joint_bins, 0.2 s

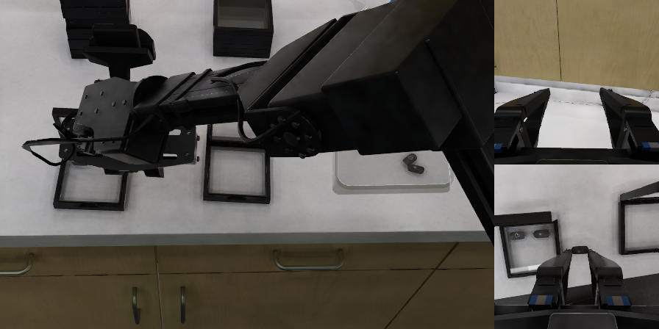R joints 42 48 -4 -33 43 79, 428 -18 56, 35 -20 -92, -26 -96 11, 21. L joints 5 -57 66 1 -16 0, 292 313 487, 99 7 10, 7 -100 -2, 65. Camera 1 0 701, 53 -19 -83, -21 -97 9

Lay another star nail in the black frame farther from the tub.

136 139 114 119 127 139 64 128 128 128 128 128 128 255
